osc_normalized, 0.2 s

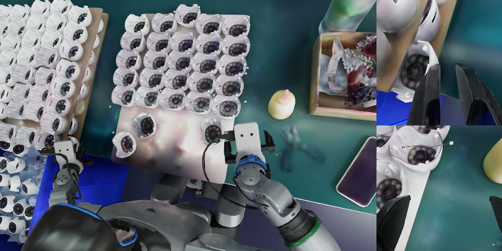R 245 -154 80, 66 18 -73, 26 -97 0, 81. L 141 378 37, 65 45 -61, 29 -89 -35, 15. Camera 168 -186 709, 12 29 -95, 17 -95 -27

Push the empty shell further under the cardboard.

[0.000, 0.000, 0.000, 0.000, 0.000, 0.000, -0.99, 0.002, 0.080, 0.001, 0.000, 0.000, 0.000, 0.66]
